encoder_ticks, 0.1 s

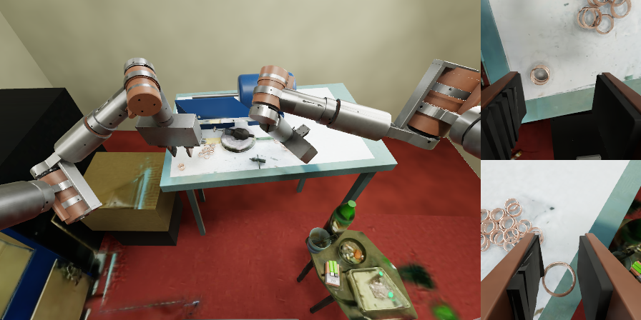R joints -14 88 19 -73 34 120 119, 631 -177 92, 44 -46 -77, -79 -61 -8, 21. L joints -137 -86 138 -102 -34 118 -68, 616 172 88, 19 -6 -98, -8 -100 5, 40. Torso joints 525. Base. Head 0 49. Camera 152 -2 589, 65 0 -76, 0 -100 0
1884,3049,2260,1213,2430,3418,3403,21,493,1069,3617,892,1661,3385,1279,40,525,0,0,2048,2048,2601

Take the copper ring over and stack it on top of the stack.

1893,3035,2291,1201,2463,3401,3416,0,482,1058,3608,895,1653,3387,1274,40,525,0,0,2048,2048,2600
